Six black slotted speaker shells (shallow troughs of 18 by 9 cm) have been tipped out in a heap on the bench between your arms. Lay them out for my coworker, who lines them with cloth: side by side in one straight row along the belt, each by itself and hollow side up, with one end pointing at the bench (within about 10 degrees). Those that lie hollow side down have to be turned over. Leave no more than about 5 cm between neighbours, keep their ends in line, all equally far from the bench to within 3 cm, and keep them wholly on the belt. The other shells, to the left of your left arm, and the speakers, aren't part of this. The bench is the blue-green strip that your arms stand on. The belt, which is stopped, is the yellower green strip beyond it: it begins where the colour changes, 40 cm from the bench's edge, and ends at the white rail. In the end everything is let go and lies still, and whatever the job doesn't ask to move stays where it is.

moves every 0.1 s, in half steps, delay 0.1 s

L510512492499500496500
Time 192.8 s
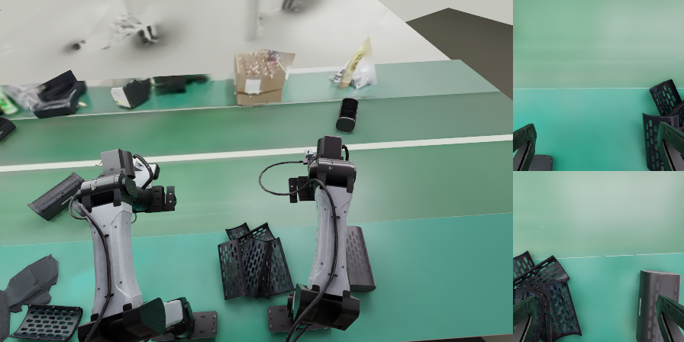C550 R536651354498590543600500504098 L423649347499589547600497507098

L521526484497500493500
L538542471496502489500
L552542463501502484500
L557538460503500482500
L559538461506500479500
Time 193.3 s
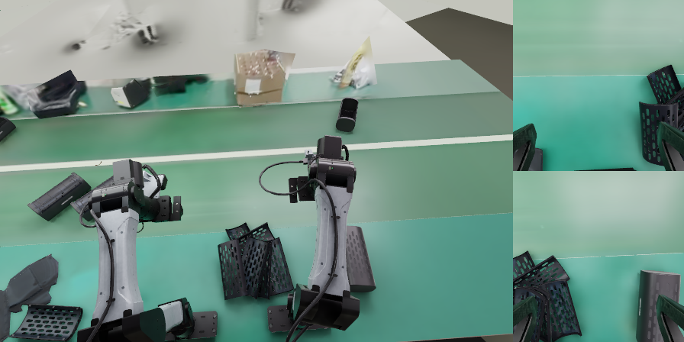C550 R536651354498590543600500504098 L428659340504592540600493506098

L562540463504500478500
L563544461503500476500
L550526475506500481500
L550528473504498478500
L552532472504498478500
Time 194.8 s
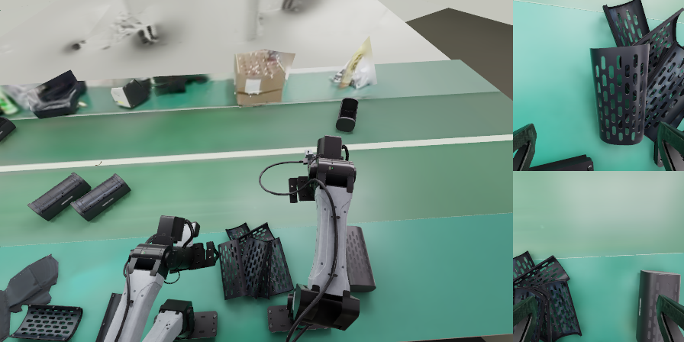C550 R536651354498590543600500504098 L455691318530590530594466506098

L547528501503496476500
L540522512502496478500
L541528510502498478500
L537520509502498480500
L535514509503500482500
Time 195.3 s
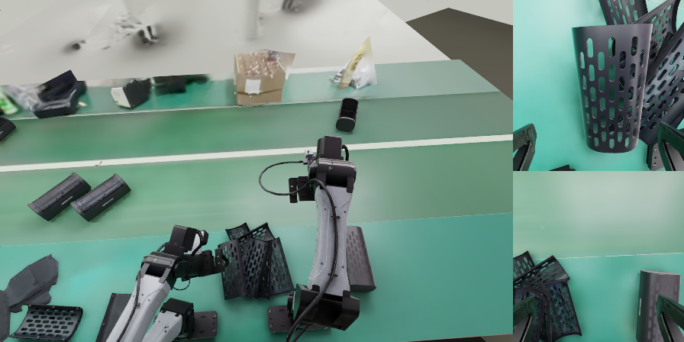C550 R536651354498590543600500504098 L461699317537588529591459508098

L531510508503500484500
L523504507503500486500
L521504508502500488500
L521504508502500488500
L521508506502502488500
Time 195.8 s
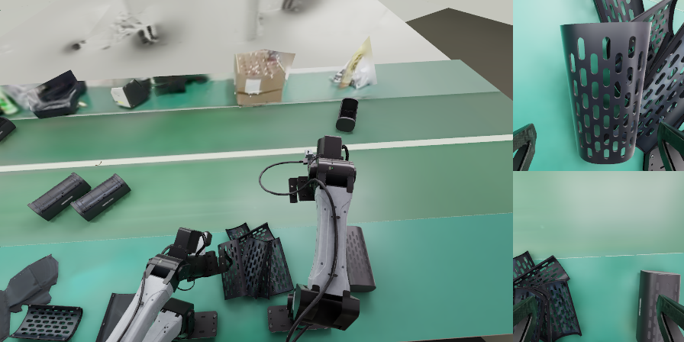C550 R536651354498590543600500504098 L463701318540586530589456508098

L522508504502502490500
L522504504500502490500
L518500503500502490500
L514498503500500492500
L512498500500500492500
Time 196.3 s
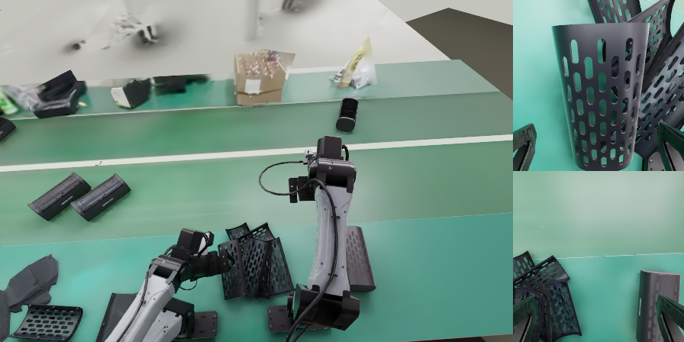C550 R536651354498590543600500504098 L465703319542585530588454507098

L510498500499500494500
L510498500499502494500
L509498498
L509498498
L504500499
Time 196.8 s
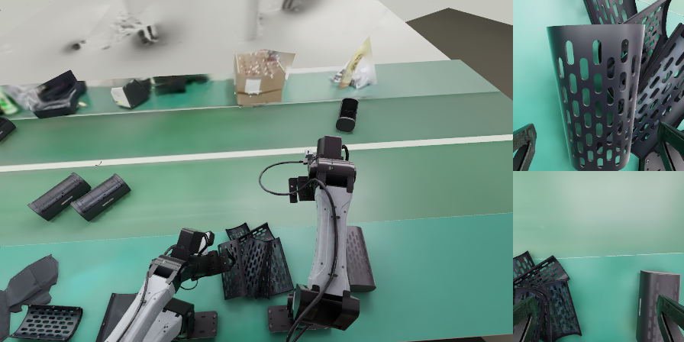C550 R536651354498590543600500504098 L466703319544584530587452507098

hold
hold
hold
hold
L506514499
L515528499500498502500
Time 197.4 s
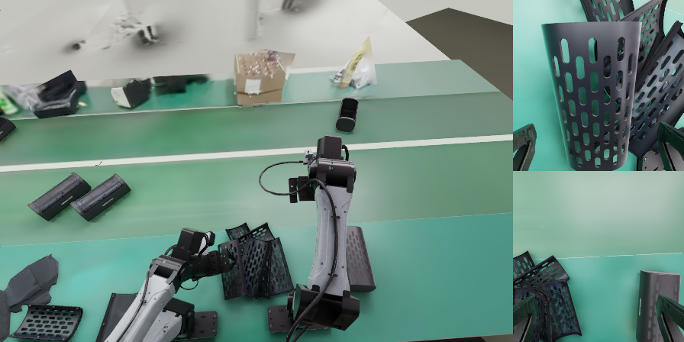C550 R536651354498590543600500504098 L466703319545584530587451507098

L523540498499496504500
L520540504499494506500
L511528514503490507500
L506520522505490505500
L505516525507490503500
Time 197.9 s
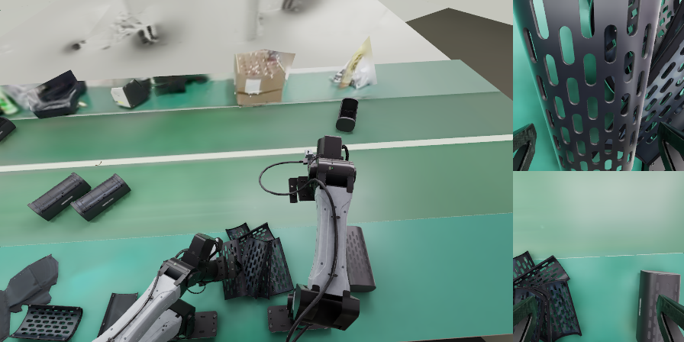C550 R536651354498590543600500504098 L471711316545586525587452507098

L502510521507492503500
L500510518507494503500
L500510518507494503500
L499510516506496503500
L501510516506496503500
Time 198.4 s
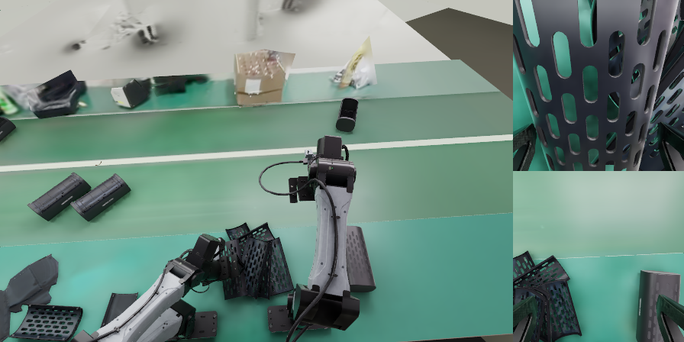C550 R536651354498590543600500504098 L473714318545585526587452508098

L501508516506496503500
L500510512503496505500
L498510508503496505500
L497506507503496505500
L495502507505496505500
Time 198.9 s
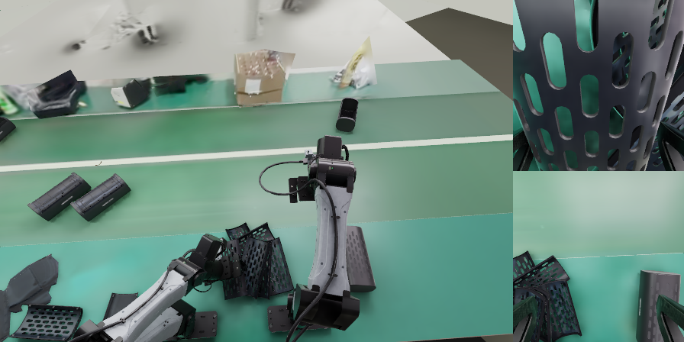C550 R536651354498590543600500504098 L474716318545586525587452509098

L492500509505496505500
L492500509505496505500
L492500509505496505500
L492500509505496505500
L493500507503498505500
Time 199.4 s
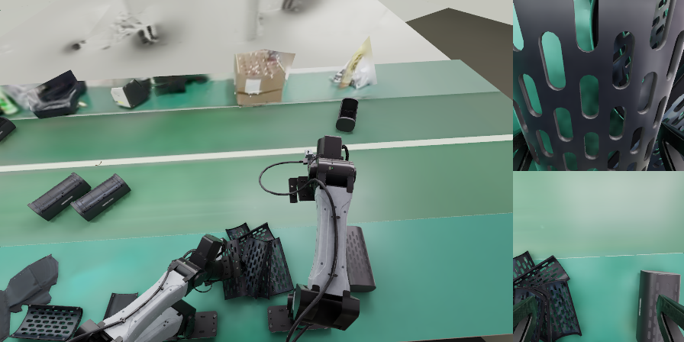C550 R536651354498590543600500504098 L474716319544586526587452509098

L495500503
hold
hold
hold
hold
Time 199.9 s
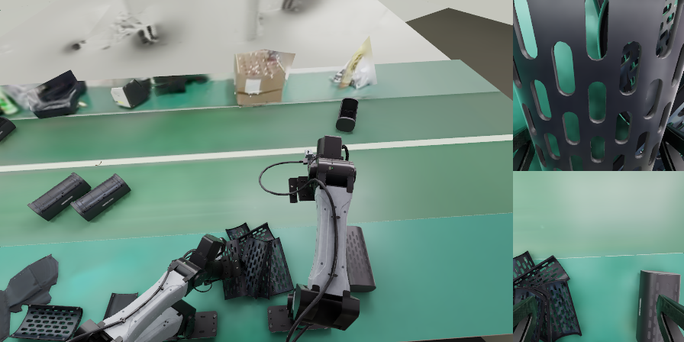C550 R536651354498590543600500504098 L473716319543586527588453510098

hold
L502498500500500500495
L502498500500500500495
L500498500500500500494
L500498500500500500494
L500498502500500500494
L500498502500500500494
